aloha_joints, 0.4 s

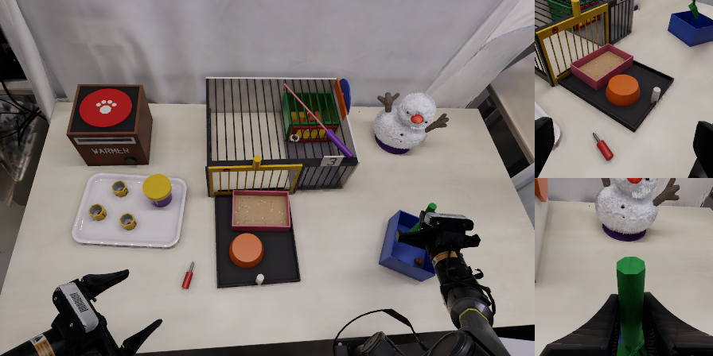R joints -48 76 -21 -62 -36 28, 290 -454 177, 87 -19 -46, -13 -98 17, 16. L joints -51 13 -16 -4 33 2, 109 158 231, 56 -70 -44, -78 -63 1, 99. Camera 3 3 867, 48 -11 -87, -3 -99 10
[-0.897, 0.229, -0.279, -0.070, 0.576, 0.030, 0.99, -0.831, 1.324, -0.369, -1.085, -0.626, 0.497, 0.16]

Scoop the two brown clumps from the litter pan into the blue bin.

[-0.897, 0.229, -0.279, -0.070, 0.576, 0.030, 1.00, -0.959, 1.391, -0.336, -1.084, -0.824, 0.495, 0.00]
